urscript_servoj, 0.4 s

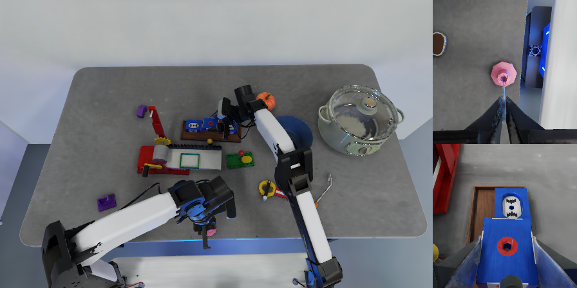R joints 20 154 140 -45 -45 -53, 543 9 51, 10 79 -61, 99 -12 1, 46. L joints -61 91 78 -67 0 26, 161 23 137, 2 -14 -99, -100 -7 -1, 3. Camera -2 3 914, 47 -1 -88, -3 -100 0
servoj([0.3478, 2.6942, 2.4505, -0.7769, -0.7935, -0.9244]) # right
rq_move(122) # right
servoj([-1.0631, 1.5938, 1.3552, -1.1646, -0.0033, 0.4453]) # left
rq_move(245) # left

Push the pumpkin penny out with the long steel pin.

servoj([0.3478, 2.7001, 2.4498, -0.7770, -0.7913, -0.9263]) # right
rq_move(254) # right
rq_move(255) # left
